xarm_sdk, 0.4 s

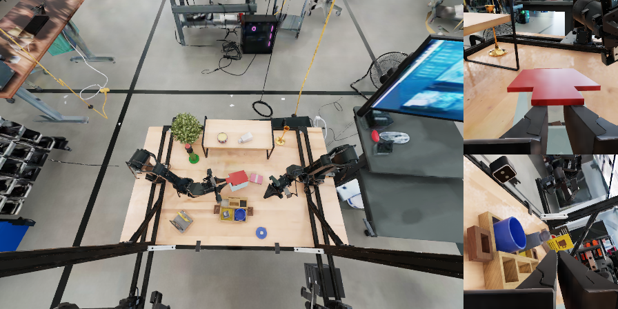R -121 -159 129, -61 78 -13, 23 33 92, 0. L -45 42 132, 38 -91 -19, -92 -38 0, 10. Camera -302 11 1037, 42 1 -91, 1 -100 0
right.set_servo_cartesian([-120.7, -158.7, 128.9, 97.8, -22.4, -144.9])
right.set_gripper_position(0)
left.set_servo_cartesian([-44.6, 42.1, 131.6, 180.0, -79.2, -67.5])
left.set_gripper_position(102)

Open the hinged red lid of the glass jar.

right.set_servo_cartesian([-120.7, -158.7, 128.9, 97.8, -22.4, -144.8])
left.set_servo_cartesian([-40.1, 30.1, 155.8, 179.2, -77.3, -66.7])
left.set_gripper_position(98)
